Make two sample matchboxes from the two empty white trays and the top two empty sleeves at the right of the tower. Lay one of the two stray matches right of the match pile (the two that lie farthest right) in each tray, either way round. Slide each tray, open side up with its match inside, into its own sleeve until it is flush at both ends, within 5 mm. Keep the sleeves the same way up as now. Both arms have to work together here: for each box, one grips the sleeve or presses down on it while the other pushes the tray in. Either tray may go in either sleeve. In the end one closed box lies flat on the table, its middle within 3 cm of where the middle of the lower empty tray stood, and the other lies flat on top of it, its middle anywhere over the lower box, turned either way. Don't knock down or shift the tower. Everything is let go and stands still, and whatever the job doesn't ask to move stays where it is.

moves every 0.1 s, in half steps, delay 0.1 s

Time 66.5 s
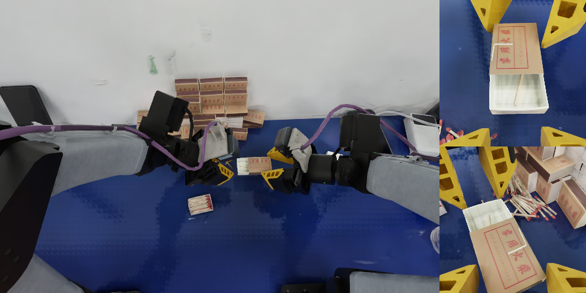C562 R527636310419551530536502593041 L509638310583556502504497400026

hold
hold
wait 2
L514498500
L526498501
L530498502
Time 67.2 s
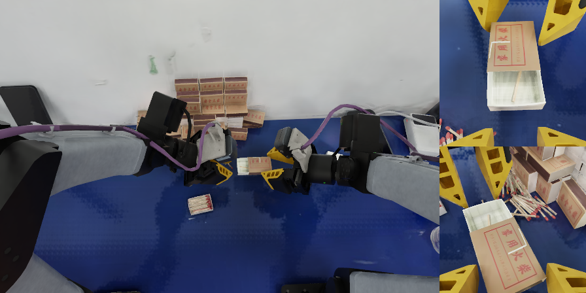C562 R527636310419551530536502593041 L509638310583555502503498400023

L532500502
L531502506
L529504510
L529506512499494504500
L522506515499494504500
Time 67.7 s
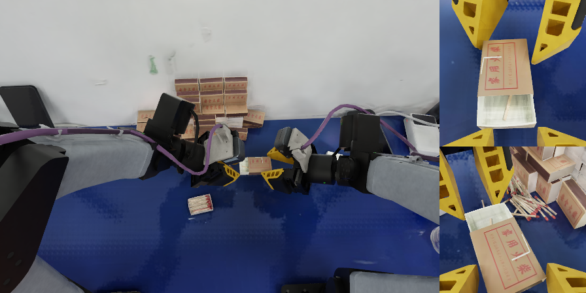C562 R527636310419551530536502593041 L514637308584554500501498400023

L524506517499494504500
L524504519499494504500
L526504517501496504500
L524500519503496504500
L518498520504494502500
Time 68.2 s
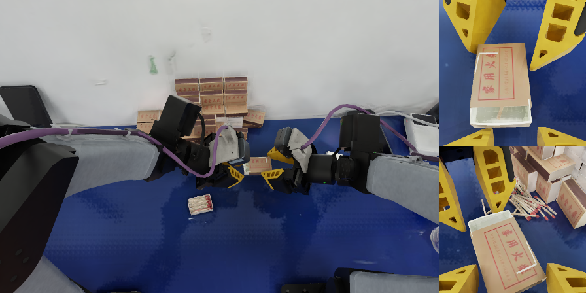C562 R527636310419551530536502593041 L515638308584554499501497400023

L516500520504494502500
L514500520501494504500
L512502518501496504500
L510500513
L505502509
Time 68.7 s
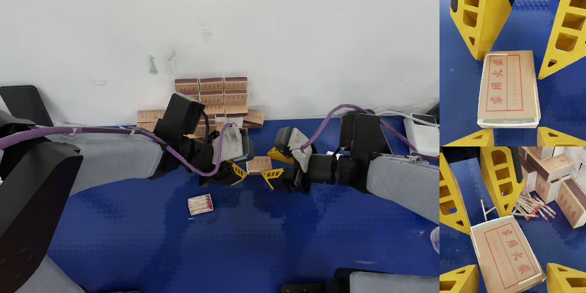C562 R528636310419551530536501593041 L517638309584555501502498400023

R499500496 L501500506
R497498496 L501500506
R497498496 L499500504
R497500496
R497498494
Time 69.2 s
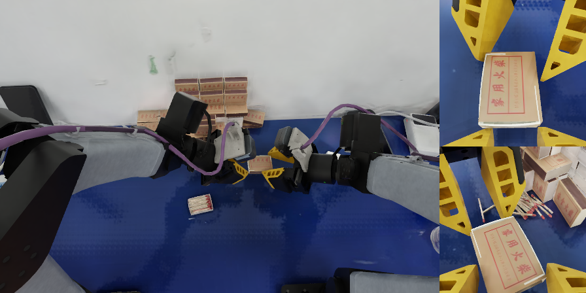C562 R528636311420551531536500593041 L518638310583555501503498400023

R497498494
R519496496498502502500
R542494499498504502500
R560494504498516502500
R563494508502526502500 L499502494
R562498506499536504500 L523496493498504500500
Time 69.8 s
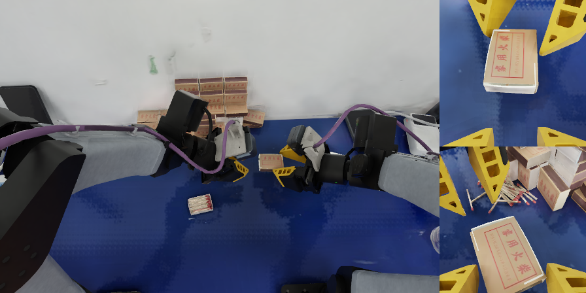C562 R535636312423552537543501590041 L518638311583556503504499400023

R566500506501542504500 L549488492498508500500
R565496512502544502500 L575480497498510500500
R564496520504542501500 L585480501496512501500
R558496521504538499500 L574486501493510505500
R564500520504540497500 L569500511491508507512
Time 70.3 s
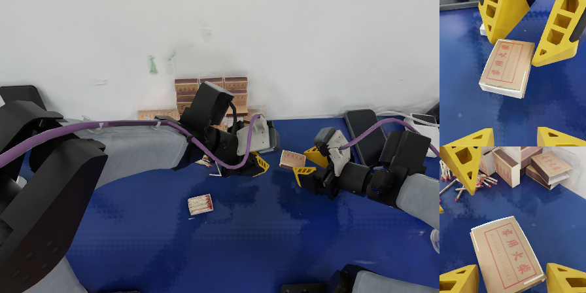C562 R548636312434550556566504575041 L532633313584554499497503400023

R568502521502544496500 L566510517491508509512
R564500520503540494500 L556516517491508509507
R570500523503544494500 L556522521491510511511
R578498524505548495500 L556524523491510509511
R568500521503542494500 L544522518491510509506
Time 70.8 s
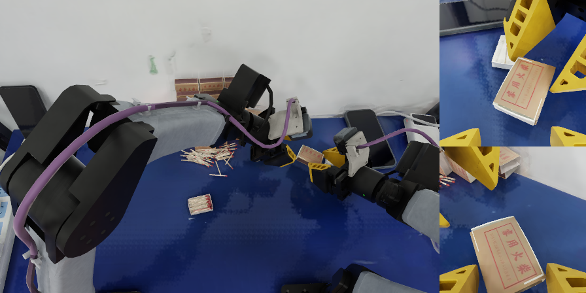C562 R557637314447550568580505559041 L545632320583556495493501400042

R572496523505542493500 L546534504493510509505
R578494524505546493500 L555542493493510507505
R570496521505542493500 L552538490495508505500
R578496520505548493500 L553544481495506505500
R588494523505552493500 L551544480493502505500
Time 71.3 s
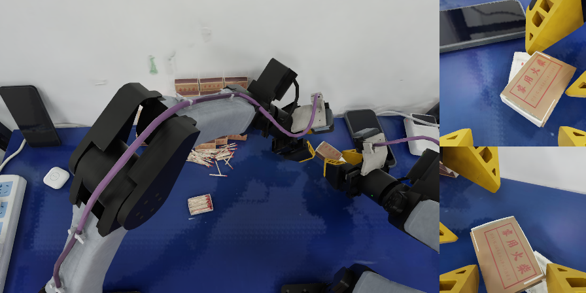C562 R568638316464551578592505539041 L557637323582557490488500401050

R600494523505558493500 L536532486495500505500
R598494523505558493500 L521522491
R582498519503550492500 L506510497
R573498515503544494500
R567496513505540495500 L500504500
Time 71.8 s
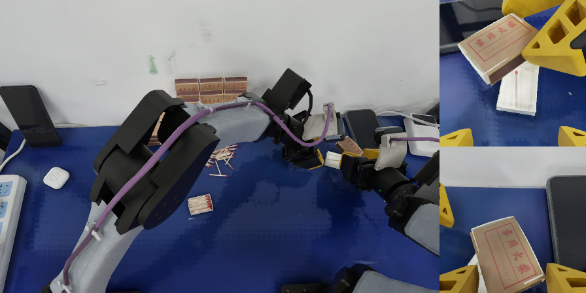C562 R580638319486552584599504514041 L563641321580559489487499401050

R563494510505536493500 L498508498
R557494509505532493500 L498508498
R551492509505528493500 L498508498
R543492508505524493500 L498506498
R543492508505524493500
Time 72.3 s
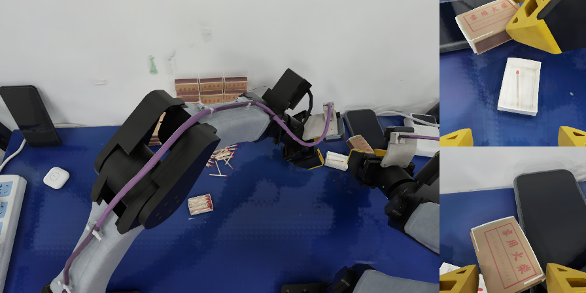C562 R586639320498553585600505500041 L563642321580559489487499401050

R545490508505524493500
R545492508505524493500
R541490509507522493500
R537486509507518491500
R533486508507514491500
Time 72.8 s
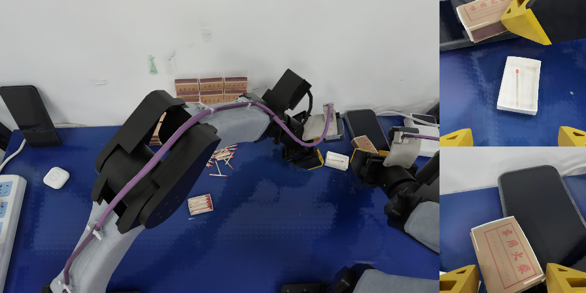C562 R589640320504554584600505493041 L563642321580559489487498401050

R529484508507512491500
R529484508507512491500
R529484508507512491500
R525486507507510493500
R517488506505506495500
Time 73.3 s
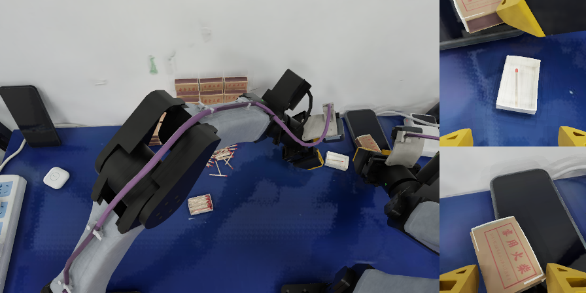C562 R591639321507553585599503489041 L562642321580559489487498401050

R509492505504504497500
R505494505
R502496502
hold
hold
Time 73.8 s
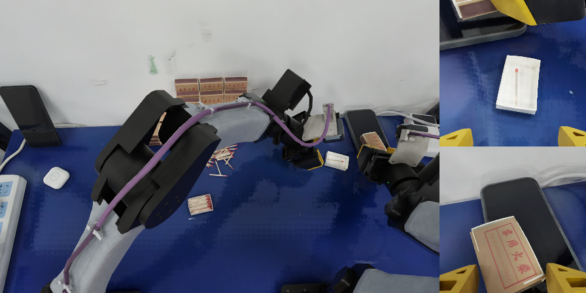C562 R593638321511550586599502487041 L562642321580559489487498401050

hold
L510512497498502500500
L519522494
L525530493498504500500
L524532489
L526522489500506500500
L525510493502506498500
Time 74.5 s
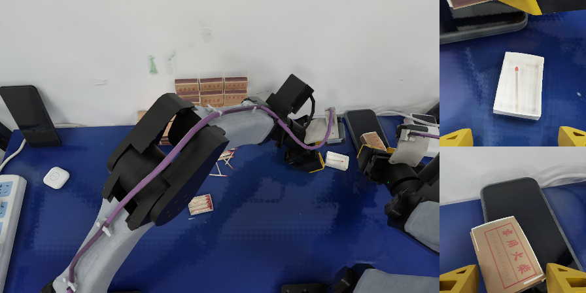C562 R593638321511550586599502487041 L565646321579560487486496401050

L525504495502504496500
L521508493
L519514490500504498500
L523514493
L519510494
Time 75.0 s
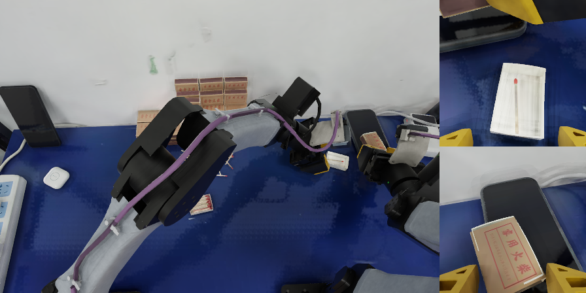C562 R593638321511550586599502487041 L568648320579559486484497401050

L513504496
L508502497
L508502497
L506500497
L508502497
L506502499
L506500499
L504500501
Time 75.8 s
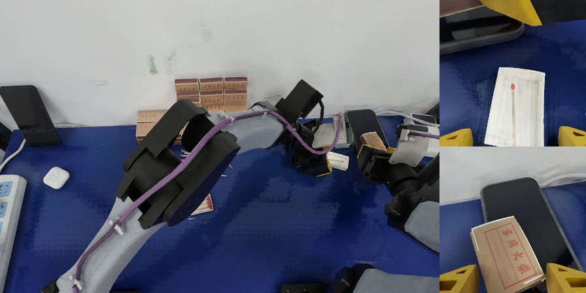C562 R593638321511550586599502487041 L570649319579559485484497401050

L504500501
hold
hold
hold
hold
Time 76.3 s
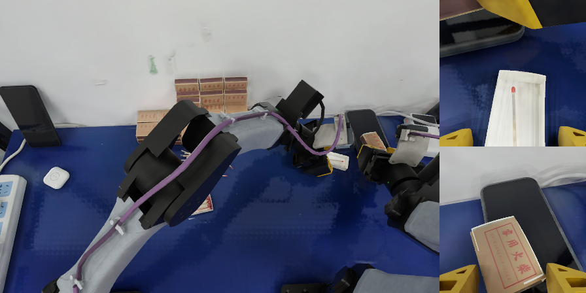C562 R593638321511550586599502487041 L570649320580559485483498401050

hold
L500498500500502500494
L500500500500502500494
L498500500500502500489
L498500500500502500489
L498500500500502500489
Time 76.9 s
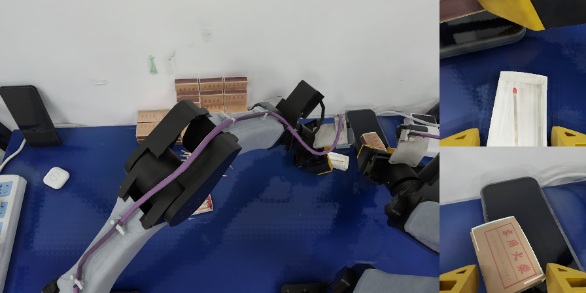C562 R593638321511551586599502487041 L570649320580559485483498401038

L498500500500502500489
L498500500500502500489
L498500500500500500494
L498500500500500502494
L496476499502500498494
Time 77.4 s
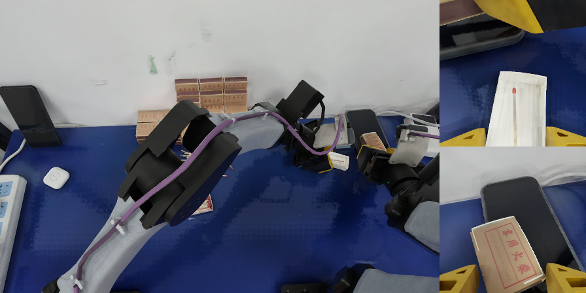C562 R593638321510551586599502487041 L571648320580558485483498402033

L496450499505500495504
L474442497505498495500
L457434492507496495500
L433430487507494495500
L420426494509490491500
L413426503509488489500
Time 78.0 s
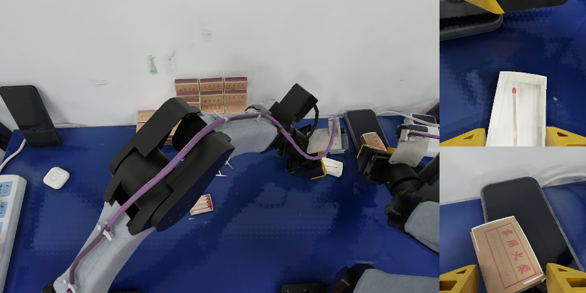C562 R593638321511551586599502487041 L564647315578560484483495402033

L440434513511490489500
R486500498502500498500 L444436509512492487500
R472500496 L437442500511492489500
R462498495504500497500 L416446491509490491500
R471492502506500497500 L435442502511492491500
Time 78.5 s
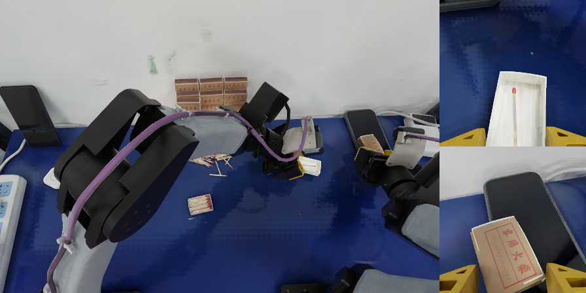C562 R590639320510552585599502487041 L549644313579560488489494401033

R469488504511502495500 L437440504513492490500
R463486503513504496500 L432444497511492489500
R451484502515502496500 L413452487509492493500
R469480504515504496500 L432454495509492493500
R483480506515506496500 L434452498511492491500
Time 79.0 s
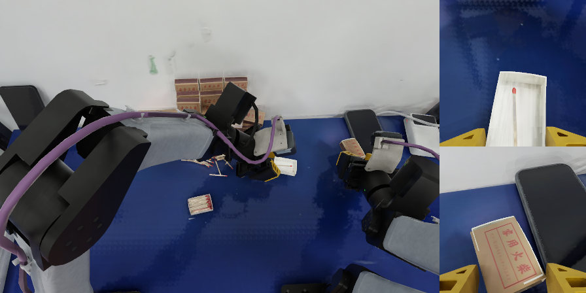C562 R581640319508551586600501490041 L535640312580560493495495400033

R489486507515508496500 L427456489509494493500
R481490506513506496500 L411460483507492495500
R487490506512504498500 L431460489507494495500
R497500508510506499500 L430464483504494497500
R503510506508506499500 L421474474502494498500
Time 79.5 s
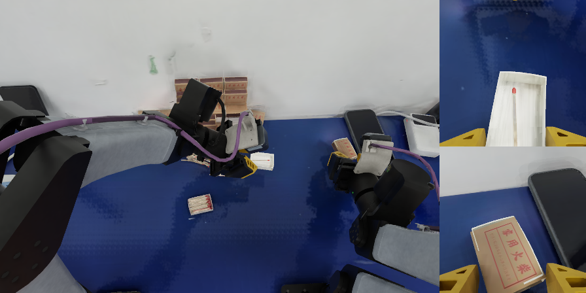C562 R577640318510547588599499489041 L522634313582558500501499400033

R501518506508504499500 L403478468498492502500
R501504508510502499500 L423478472498494500500
R502486512512502498500 L431478471498496500500
R502474514515502496500 L434486465498498502500
R500480512512502498500 L430488463496496501500
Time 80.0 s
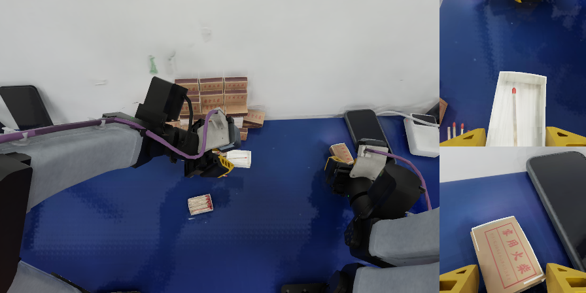C562 R577645318511548587599499487040 L508631312582557505506500400033

R501484510510500499500 L436486466
R499488508508500499500 L448488465496498499500
R498494504 L458492464
L464494465496498501500
L468494468
